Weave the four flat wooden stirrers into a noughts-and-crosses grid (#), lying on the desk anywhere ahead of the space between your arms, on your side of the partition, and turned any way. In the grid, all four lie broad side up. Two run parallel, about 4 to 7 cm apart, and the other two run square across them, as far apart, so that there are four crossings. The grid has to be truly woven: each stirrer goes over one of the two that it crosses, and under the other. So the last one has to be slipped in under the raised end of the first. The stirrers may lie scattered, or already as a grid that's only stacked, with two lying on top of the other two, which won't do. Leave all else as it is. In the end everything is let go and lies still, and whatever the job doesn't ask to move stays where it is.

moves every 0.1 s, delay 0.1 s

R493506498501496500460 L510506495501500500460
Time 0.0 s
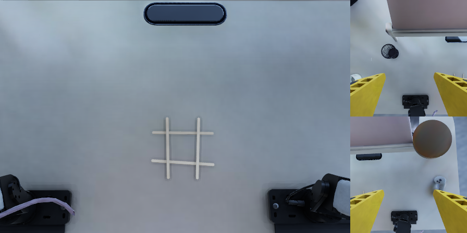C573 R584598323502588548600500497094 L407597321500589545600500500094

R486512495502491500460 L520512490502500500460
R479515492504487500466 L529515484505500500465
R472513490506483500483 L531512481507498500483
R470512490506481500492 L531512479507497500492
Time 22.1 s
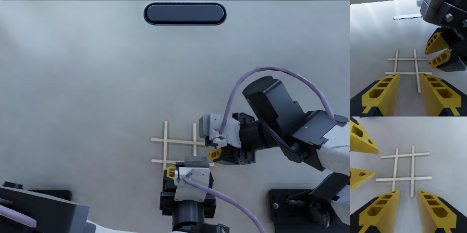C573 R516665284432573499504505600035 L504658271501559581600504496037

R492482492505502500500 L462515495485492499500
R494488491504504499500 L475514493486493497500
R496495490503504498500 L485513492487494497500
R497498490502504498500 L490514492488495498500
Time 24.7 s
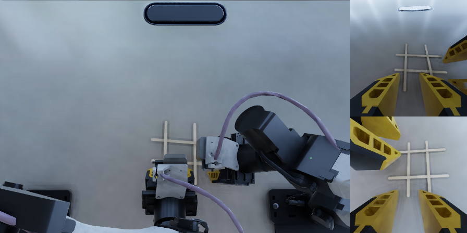C573 R516667275437577503505501600037 L497662271500563578600502499037

R496495503 L491512493490496501500
R496495503 L491512493490496501500
R496495503 L491512493490496500500
R496495503 L491512493490496500500
R496495503 L491512494490496501500
R496495503 L490512494490496501500
R496495503 L491512493490496501500
R497495503 L490512494490496501500
R497495503 L491513494490496500500
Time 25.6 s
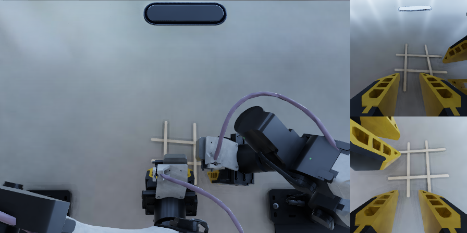C573 R516667275437577503506501600037 L497662271500563578600501499037

R497496502 L491513493490496501500
R497496502 L490512494490496501500
R494499500 L490515492490498501500
R491502498 L490518491490500501500
R494508498 L489522492491500502500
R499513499 L489523492491500503500
R504515499498502498500 L490521493491499503500
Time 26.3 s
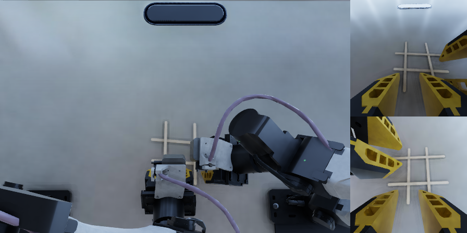C573 R511667276434575505506498600037 L497664271502563577600499498037

R509517495498501496500 L487521493491499504500
R511517494498501496500 L486522492491499504500
R511516494498501496500 L484524492491498505500
R511516494498501495500 L484524492491498504500
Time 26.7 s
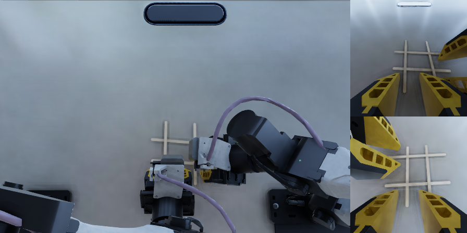C573 R512669275435576505506499600037 L496666272502563577600499498037

R510515494498500495500 L484524492490498504500
R509512495499500496500 L485522491490498505500
R509511495499500497500 L487519491491498505500
R509511495498500497500 L488518491491498504500
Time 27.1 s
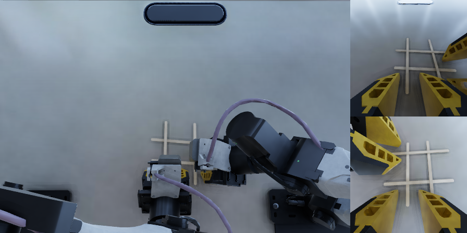C573 R513670275436576505507499600037 L495668272502564577600499498037

R509511495498500496500 L489518491491498504500
R509511495498500496500 L489517491491498504500
R509511495498500496500 L489517491491498504500
R509511495498500496500 L489517491491498503500
R509511495498500496500 L489517491491498503500
R509511495498500496500 L489517491491498504500
R509510495498500496500 L489517491491498504500
R509510495498500496500 L489517491491498504500
R509510495498500496500 L489517491491498503500
R509510495498500496500 L489516491491498503500
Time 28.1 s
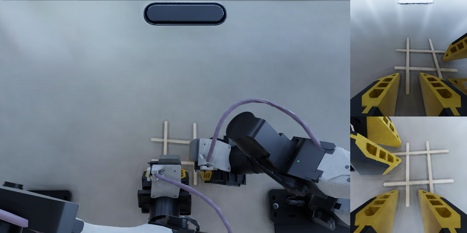C573 R513670275436576505507499600037 L495668272501564577600500498037

R509510495498500496500 L490515491491498503500
R509510495498500496500 L492513492492499503500
R509510495498500496500 L492513492492499503500
R509510495498500496500 L492513492492499503500
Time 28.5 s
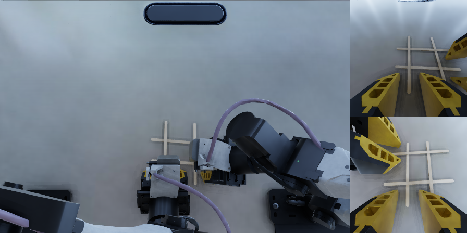C573 R513670275436576505507499600037 L494669271501565576600500498037

R509510495498500496500 L492513492492499503500
R509510495498500496500 L492512492492499503500
R509510495498500496500 L491512493493499503500
R509510495498500496500 L491512493493499503500
R509510495498500496500 L492512493493499503500
R509510495498500496500 L493511492493499502500
R509510495498500496500 L493511492493499502500
R509510495498500496500 L493511492493499503500
R509510495498500496500 L491514492492499503500
R509510495498500496500 L490517492492499502500
R509510495498500496500 L488518492492499503500
R509510495498500496500 L488517492492498503500
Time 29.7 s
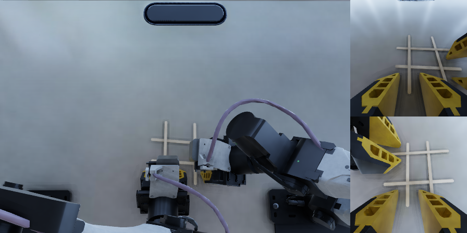C573 R513670275436576505507499600037 L494669271502564577600499498037

R509510495498500496500 L488517491491498504500
R509510495498500496500 L488517491491498504500
R509510495498500496500 L488517491491498504500
R509510495498500496500 L488517491491498504500
R509510495498500496500 L488517491491498504500
R509510495498500496500 L488517492491498504500
R509510495498500496500 L488517492491497504500
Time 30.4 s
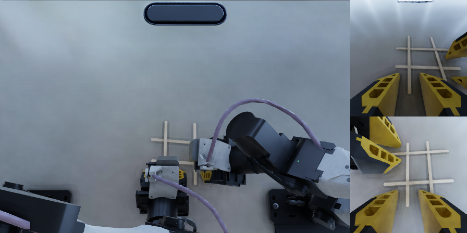C573 R513670275436576505507499600037 L494669271503563577600499497037

R509510495498500496500 L488517492490497504500
R509510495498500496500 L488517492490497504500
R509510495498500496462 L488517492490497504462
R509510495498500496462 L488517492490497504462
R509510496499500496487 L491516491490497503486
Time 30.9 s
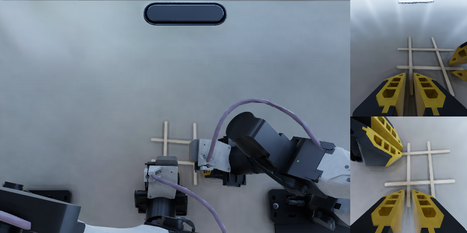C573 R512670275435576504506500600005 L493669272502563578600500497005

R509510496499500496500 L492516491490497503495
R509510496499500497500 L492516491490497503495
R509510496499500497500 L492516491490497503495
R504504498499500498496 L498507495495498502495
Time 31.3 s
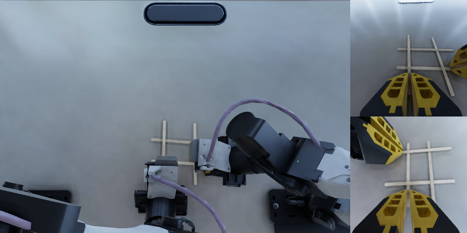C573 R512670275435576504506500600005 L493669272502563578600500497005

R500498501499500500496 L504498499500500502495
L504496499503500502495
R500498501 L504495498505499501495
L505493497508499499495
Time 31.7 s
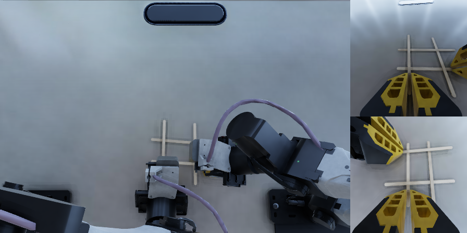C573 R512670275435576504506500600005 L493669272500560580600505497005

L507491496509499496495
R499498501 L500491495506501494495
R499498501 L493493495503503494495
R499498501 L477494495501505496495
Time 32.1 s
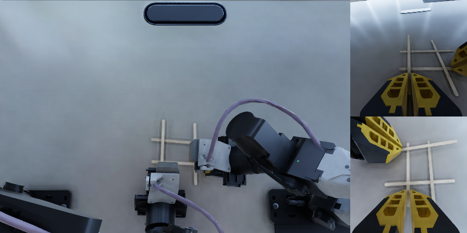C573 R513670275436577504506500600005 L492669271501553585600506495005

L467494494498506496495
R499498501500499503496 L468495493497505497495
R500497501500499505496 L475495493496504496495
R500495500501497509496 L487499494496502496495
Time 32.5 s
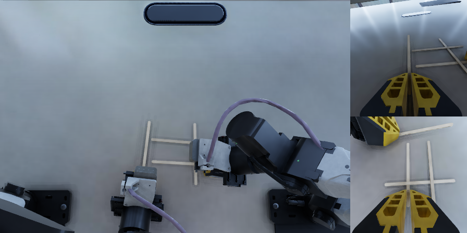C573 R513670275436576504507501600005 L481668270508551586599507487005

R500493498501496513496 L495502495496500496495
R500493497501495513496 L500501496496499496495
R499493496501494512496 L501500496496499496495
R497493496501495509496 L511500496496497497495
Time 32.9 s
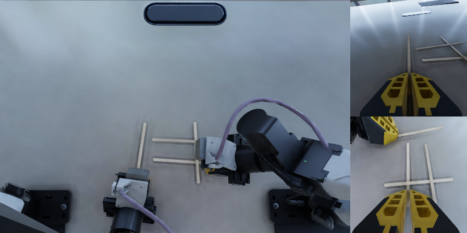C573 R514670275428570503505501600005 L479669270510551585599505486005

R497494496501496506496 L522499496496494497495
R497494497501497505496 L533499495496493497495
R497494498501497505496 L532500497496492498495
R497494499501498504496 L527501498496492499495
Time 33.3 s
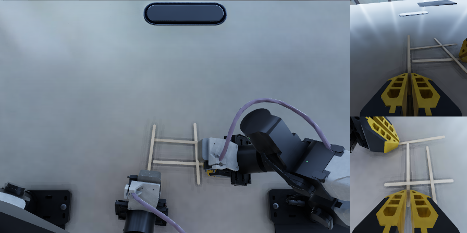C573 R514669275427568501503502600005 L488668269508551585599504489005

R497495499501498504496 L518501499496493498495
R497495500501498504496 L516501498496494498495
R497495499501498504496 L514501499496494498495
R497495500501498504496 L514501499496494498495
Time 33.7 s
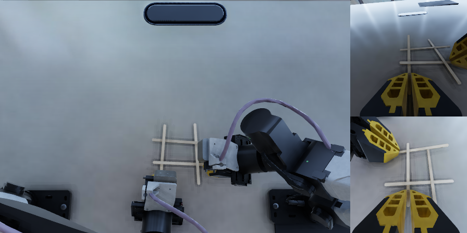C573 R513669274427568501503502600005 L494668268505552586600503493005

R497495500501499504496 L512501499496495498495
R497495500502499504496 L511501499496495499495
R498495500502499504496 L510501499496495499495
R498496500501499502496 L507501500494495499495
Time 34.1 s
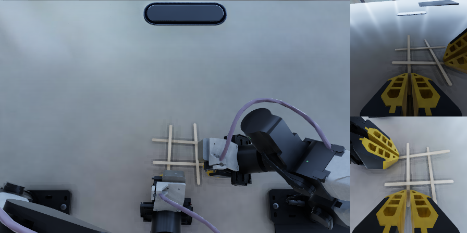C573 R513669274426568501503502600005 L497669268503552585600504495005

R497496500501499500496 L504501502493496499495
R497497500501499497496 L502501502492497499495
R497498502502499494496 L502501503490497499495
R496499503502499494496 L501501503490497499495
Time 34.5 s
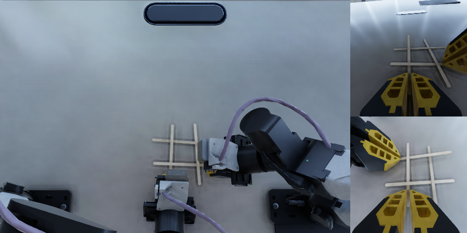C573 R514669274430571498502504600005 L498669269502555584600503496005

R496499504503500494496 L499501502490497500495
R497499504503500496496 L499500501493498500495
R498499505503501498496 L499500501494498500495
R499500505503501499496 L499500501495498500495
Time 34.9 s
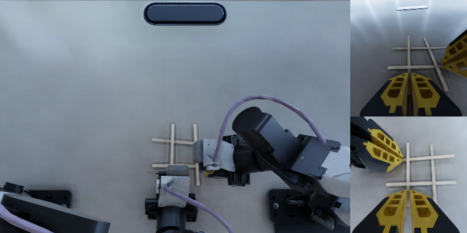C573 R513669274432573498501504600005 L498669269501557582600503496005

R499500504503501499496 L499499501495498500495
R499500504503501499496 L499499501495498499495
R499500504503501499496 L499500501495497499495
R499500504503501499496 L498499501495497499495
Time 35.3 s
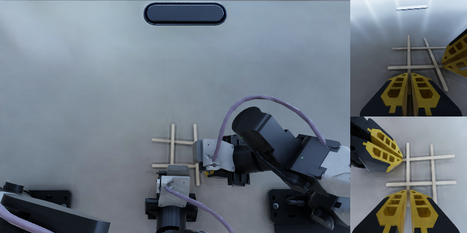C573 R513669274432573498501503600005 L498669269501557582600503496005

R499499504 L499499501495497499495
R499500504 L499499501495497499495
R499499504 L499499501495498499495
R499499504 L499499501495498499495
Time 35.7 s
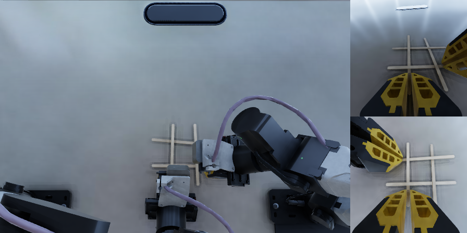C573 R513669274432574499501502600005 L498669269501557582600503496005

R499499504 L499499501495497499495
R499499504 L499499501495497499495
R499499504 L499499501495497499495
R499499504 L499499500495497499495
R499499503 L499499500495498499495
R500499503 L500499500495498498495
R500499503 L499499500495498499495
